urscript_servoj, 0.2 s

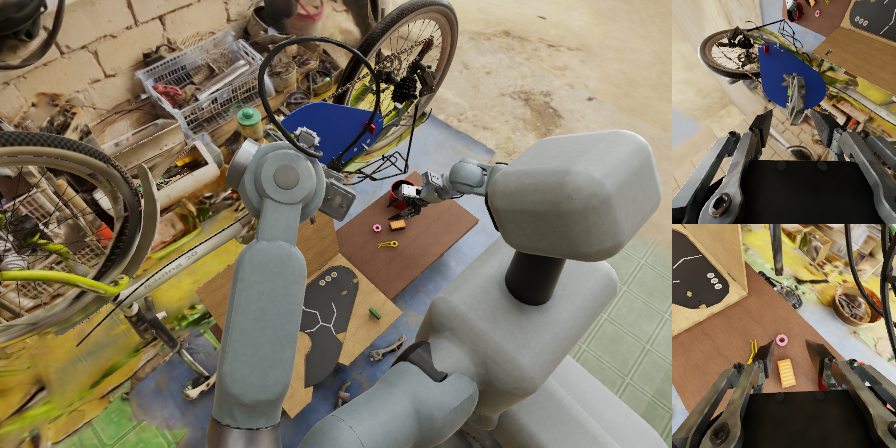R joints -62 33 8 100 22 -26 -30, 471 -258 246, 51 42 -75, 76 -64 15, 45. L joints -107 -28 91 -111 -30 -18 66, 414 125 864, 58 -49 -65, -11 74 -66, 54. Camera -18 423 1436, 41 -36 -84, -67 -74 0
servoj([-1.0892, 0.5681, 0.1401, 1.7420, 0.3793, -0.4489, -0.5165]) # right
rq_move(141) # right
servoj([-1.8665, -0.4940, 1.5969, -1.9324, -0.5175, -0.3153, 1.1539]) # left
rq_move(120) # left

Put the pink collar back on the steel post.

servoj([-0.9508, 0.6018, 0.0424, 1.6504, 0.3172, -0.4834, -0.6459]) # right
rq_move(140) # right
servoj([-1.8672, -0.4240, 1.6049, -2.0006, -0.4007, -0.3712, 1.1070]) # left
rq_move(118) # left
